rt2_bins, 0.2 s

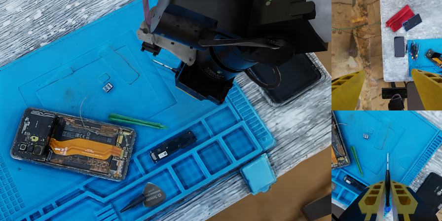R 264 -131 50, 27 19 -94, 57 -83 0, 9. L 275 443 307, 46 -1 -89, -2 -100 0, 94. Camera 56 30 667, 28 -16 -95, -50 -87 0

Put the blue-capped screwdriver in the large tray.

0 126 130 132 128 128 133 244 128 128 128 128 128 128 0
